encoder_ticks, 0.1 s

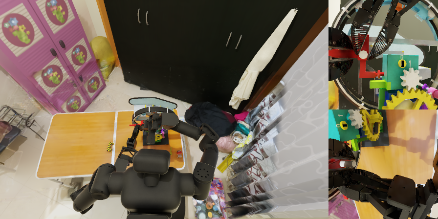R joints -65 -24 69 -105 34 -18 77, 414 98 333, 21 40 -89, -7 92 39, 15. L joints 18 38 -34 -128 -74 34 4, 435 140 325, 97 -22 0, 1 0 -100, 17. Camera -142 -42 1521, 52 -1 -85, 2 -100 2
1309,1776,2830,855,2430,1839,2920,15,2248,2481,1657,591,1205,2435,2089,17

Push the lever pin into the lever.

1309,1774,2828,856,2430,1840,2921,29,2248,2481,1657,591,1206,2435,2089,31
